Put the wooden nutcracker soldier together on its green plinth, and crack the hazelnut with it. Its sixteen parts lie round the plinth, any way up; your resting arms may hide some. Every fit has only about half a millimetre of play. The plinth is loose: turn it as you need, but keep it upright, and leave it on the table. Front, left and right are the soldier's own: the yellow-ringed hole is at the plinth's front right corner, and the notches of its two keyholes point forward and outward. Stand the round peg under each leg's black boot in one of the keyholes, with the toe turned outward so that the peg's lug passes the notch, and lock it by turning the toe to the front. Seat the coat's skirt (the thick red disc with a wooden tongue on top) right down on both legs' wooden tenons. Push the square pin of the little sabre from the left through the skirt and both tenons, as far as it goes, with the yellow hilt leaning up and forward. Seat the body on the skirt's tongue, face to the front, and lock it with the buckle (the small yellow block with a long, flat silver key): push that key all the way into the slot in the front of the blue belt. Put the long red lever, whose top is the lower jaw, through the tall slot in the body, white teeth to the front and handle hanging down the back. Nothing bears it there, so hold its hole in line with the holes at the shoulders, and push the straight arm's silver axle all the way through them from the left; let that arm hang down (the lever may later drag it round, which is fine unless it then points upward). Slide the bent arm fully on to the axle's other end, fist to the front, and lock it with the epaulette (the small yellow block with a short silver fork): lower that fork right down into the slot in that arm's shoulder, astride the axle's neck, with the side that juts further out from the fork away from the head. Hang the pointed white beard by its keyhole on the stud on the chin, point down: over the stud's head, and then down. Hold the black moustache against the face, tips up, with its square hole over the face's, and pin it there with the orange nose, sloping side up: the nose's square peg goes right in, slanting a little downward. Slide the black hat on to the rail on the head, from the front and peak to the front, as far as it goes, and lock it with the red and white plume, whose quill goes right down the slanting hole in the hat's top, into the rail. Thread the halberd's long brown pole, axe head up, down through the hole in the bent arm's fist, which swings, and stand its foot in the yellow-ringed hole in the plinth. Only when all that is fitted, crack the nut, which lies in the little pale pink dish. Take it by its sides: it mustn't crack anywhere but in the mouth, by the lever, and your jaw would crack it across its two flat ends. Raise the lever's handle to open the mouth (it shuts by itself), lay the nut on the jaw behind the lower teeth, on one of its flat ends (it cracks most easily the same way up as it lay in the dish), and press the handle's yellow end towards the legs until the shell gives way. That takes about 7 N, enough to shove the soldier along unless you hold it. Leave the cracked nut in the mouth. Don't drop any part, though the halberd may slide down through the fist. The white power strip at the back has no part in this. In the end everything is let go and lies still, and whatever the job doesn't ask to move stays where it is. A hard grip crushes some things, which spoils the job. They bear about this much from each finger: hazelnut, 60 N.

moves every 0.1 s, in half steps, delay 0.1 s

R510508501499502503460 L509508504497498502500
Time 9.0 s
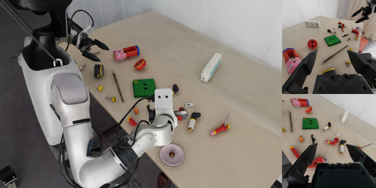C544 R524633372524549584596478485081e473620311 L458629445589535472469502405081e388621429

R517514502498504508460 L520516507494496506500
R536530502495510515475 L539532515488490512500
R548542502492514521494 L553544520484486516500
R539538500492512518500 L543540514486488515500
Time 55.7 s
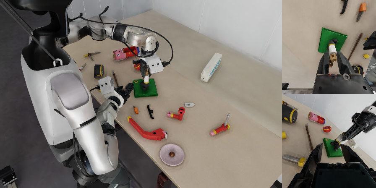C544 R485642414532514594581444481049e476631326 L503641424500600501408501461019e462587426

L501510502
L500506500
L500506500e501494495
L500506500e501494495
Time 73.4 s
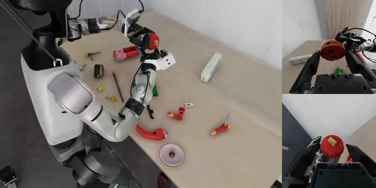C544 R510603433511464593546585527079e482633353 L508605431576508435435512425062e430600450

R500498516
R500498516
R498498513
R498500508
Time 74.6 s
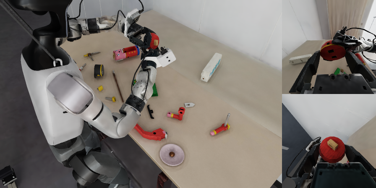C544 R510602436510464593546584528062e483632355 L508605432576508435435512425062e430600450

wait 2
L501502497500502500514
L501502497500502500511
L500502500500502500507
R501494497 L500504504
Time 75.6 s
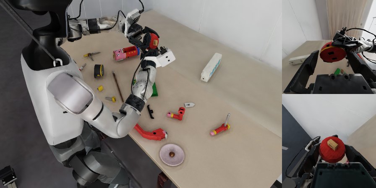C544 R509603436510465593545585527062e483632355 L508605431575507435434512426072e430600450

L486498513
L482498517
L481498516
L485498514
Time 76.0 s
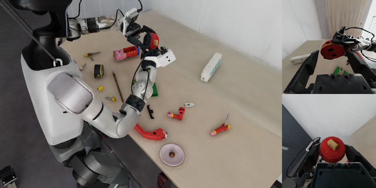C544 R510603436510465593545585527062e483632355 L506605433575508435434513426072e429600451

L489498509
L489500509
L488500512
L486498513
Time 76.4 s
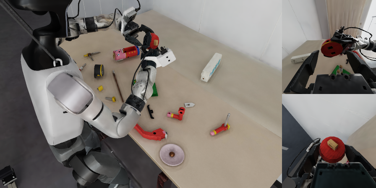C544 R510603436510465593545585527062e483632355 L504605435575508434434513426072e427600451

L490498511
L493500508
L498500504
L499502505
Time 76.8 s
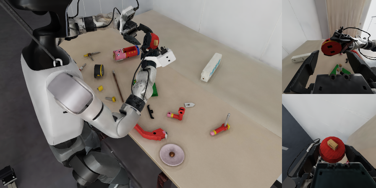C544 R510603436510465593545585527062e483632355 L503605436575508434434513426072e426600451

L498502504
L498502504
hold
hold
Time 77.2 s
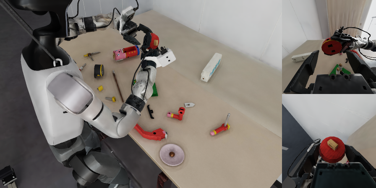C544 R510603436510465593545585527062e483632355 L502605436575507435434512426072e426600451

hold
hold
R501498495495500496490 L499506503499498505500
R506498490492502493490 L500512507498498508500
R508496479483504487490 L495528515493496520500
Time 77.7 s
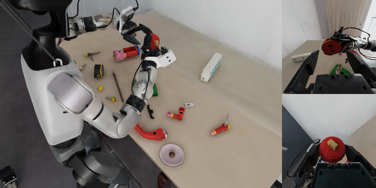C544 R510603436511467594546585525062e484632354 L502605437575508435434511425072e426600451

R512494472478506483490 L493542520489496529500
R513498467471508478490 L487550521485496539500
R513500467468510477490 L486552524483494542500
R510504469465510476490 L483552522479494543500
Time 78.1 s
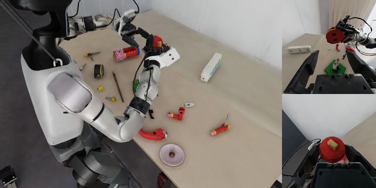C544 R513603431512480597557582510062e487630349 L500611440575516436436496424072e426599451

R509508472465512476490 L479550524478492541500
R507510477465512476490e512488488 L476544519475494540500
R505510481467512475490e510490494 L476540514475494540500
R504514484465512472490 L477534511476494537500
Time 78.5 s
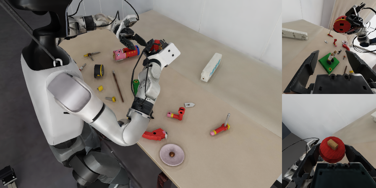C544 R514605426517501599568572487062e491626344 L496619444572525436444468424072e426598451

R505518485462514471490 L477530509475494533500
R501522490463514473490 L482522506480496525500
R497530495463512473490 L488516503485496518500
R495534499463512473490 L494510501493498511500
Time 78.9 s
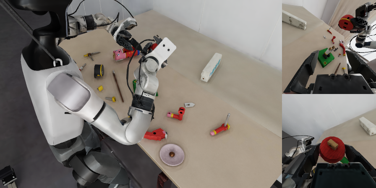C544 R514609424525519595577555468062e493624344 L493622445570528435452450427072e427598451

R494536501462514471490 L497506499497500506500
R489540504462514471490 L498506501
R488542507462514471490 L500504500
R484546512462514471490 L499506498
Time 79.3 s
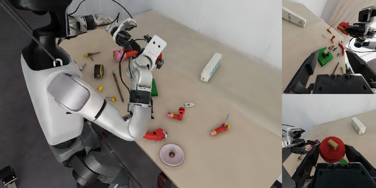C544 R512615425534533588582536455062e494622347 L492622445570528434453449428072e427598451

R483548515462516471490 L499506498
R484548516467514475490 L500504500
R489542513472512479490
R498536508478512483490
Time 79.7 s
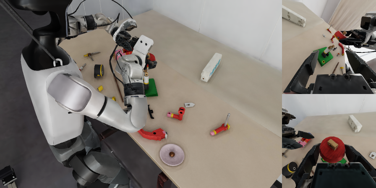C544 R507622428544544579583515446062e494623354 L492623445569529434453448428072e427598451

R501524506486508487490
R505518504489508490490
R506516503492506491490
R505514501493506492490
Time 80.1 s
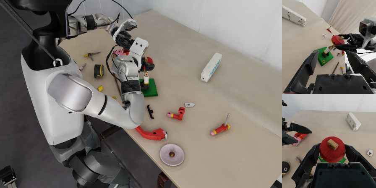C544 R505627430549548573582505442062e492623358 L492623445569529434454448428072e427598451

R505514501495506491490
R504514502496506493490e487510510
R507512500497506495490
R509512499498504497490
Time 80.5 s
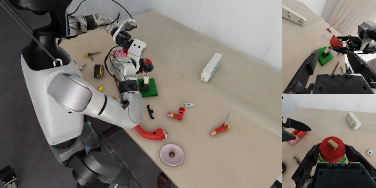C544 R504630431550549571581501442062e491624359 L492623445569529434454448428072e427598451

R512506497
R510504497
R510502497
R508500498
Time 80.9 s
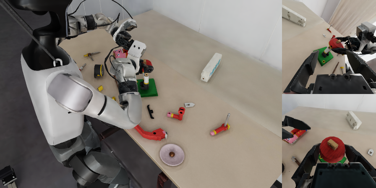C544 R505631431551549571581501442062e490625359 L492623445569529434454448428072e427598451

R508500498
R508500498
R506500499
hold
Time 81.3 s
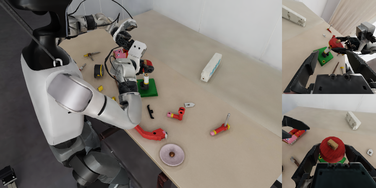C544 R505631431552548571581500441062e490625359 L492623445569529434454448428072e427598451

hold
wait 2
R500502500
R502504499
R502506499
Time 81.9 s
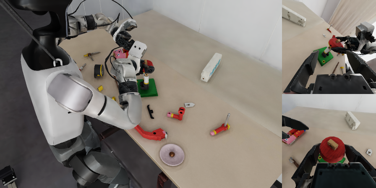C544 R506631430553548570580500440062e490625358 L492623445569529434454448428072e427598451

R502510499
R503510498
R503506498
hold
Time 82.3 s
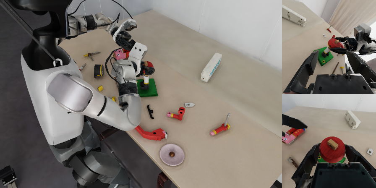C544 R506632430552548570580500440062e490626358 L492623445569529434454448428072e427598451

hold
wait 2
R500504500
R498506501500502500490
R500506500
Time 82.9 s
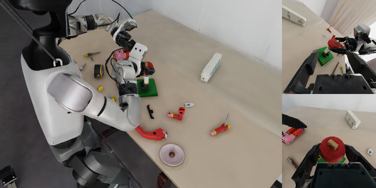C544 R506633430553548570580500440062e490626357 L492623445569529434454448428072e427598451

R500506500
R500506500
R500508500
R501512502
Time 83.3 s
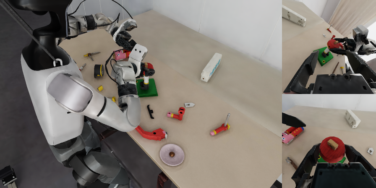C544 R506634430553548570580500439062e490626357 L492623445569529434454448428072e427598451

R501514502
R500514500
R500514500
R500512500
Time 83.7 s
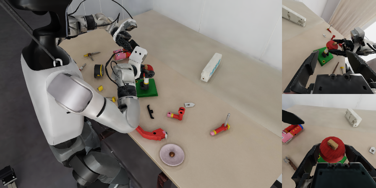C544 R506636430553548570580500439062e489627356 L492623445569529434454448428072e427598451

R501512502
R500510500
R499510498
R498510497
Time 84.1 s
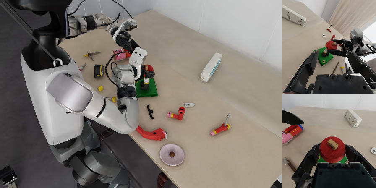C544 R506637431554546570579501439062e489627356 L492623445569529434454448428072e427598451

R498510497
R498510497
R498510497
R498510497
R498510497
R498510497
R498510497
R500500500500500500490
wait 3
R500500500500504500490
R502500499500508500490
R502500496500516500490
R504500495500524500490
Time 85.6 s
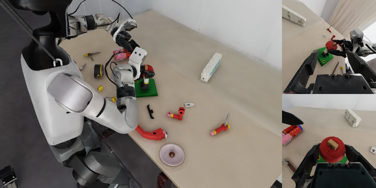C544 R507637431556546568577501436062e487628358 L492623445569529434454448428072e427598451

R506500494500530500490
R506500494500534500490
R505500493500534500490
R503500494500532500490
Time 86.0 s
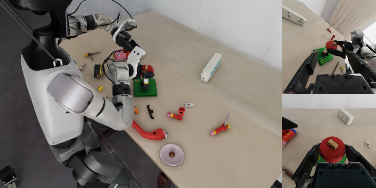C544 R507637430568547557564501423062e483630362 L492623445569529434454448428072e427598451

R501500495502524499490
R502500496502516499490e470510515
R501500497499508498490e477508509
R503500498
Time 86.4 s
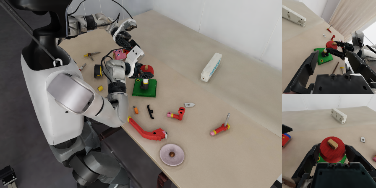C544 R507637429574546549554501416062e480631365 L492623445569529434454448428072e427598451

hold
hold
hold
R501498497500504500490
R502498496
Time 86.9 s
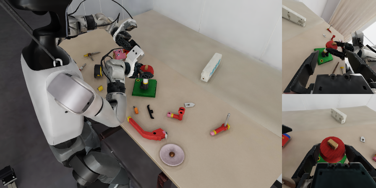C544 R507637429574547548554501416062e478631366 L492623445569529434454448428072e427598451

R502500496500508500490
R501498497502510499490
R501498497502510499490e481504511
R502498499500506500490e490502506 Le498500501
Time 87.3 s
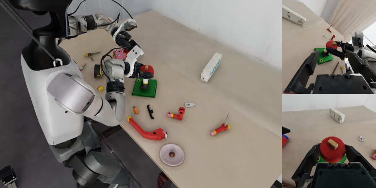C544 R508637429577546545550501414062e477631367 L492623445569529434454448428072e427598451

R500498500500504500490
hold
hold
hold
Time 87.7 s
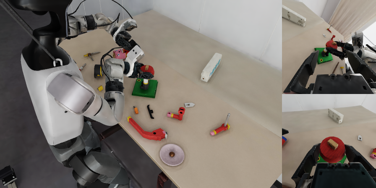C544 R508637429577546543549500413062e476631367 L492623445569529434454448428072e427598451

hold
R498500501500500500515
R498500501500500500515
R498498504503498501510
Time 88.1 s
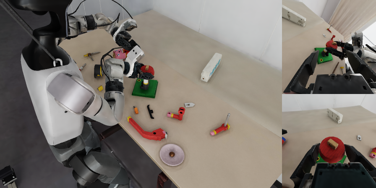C544 R508637428578547542548500412074e476631367 L492623445569529434454448428072e427598451

R496498505
R496498505
hold
R495494499
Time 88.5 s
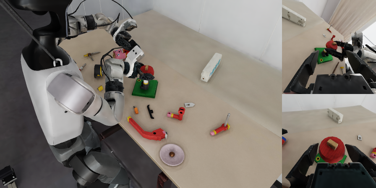C544 R508637429577546543548500412075e476631367 L492623445569529434454448428072e427598451

R491492496
R491494496e502500499 Le498500501
R481490490
R482492492e502500499 Le498500501
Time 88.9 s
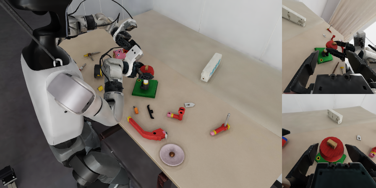C544 R507636428578546543548501412075e476632367 L492623445569529434454448428072e427598451

R475486489
R482492492
R488494495e503498501 Le498500501
R495500499
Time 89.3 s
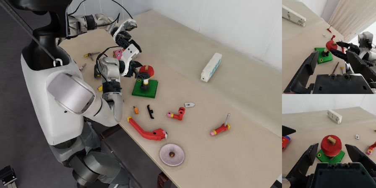C544 R504634426578545543548501412075e476632367 L492623445569529434454448428072e427598451

R496502500
hold
hold
hold
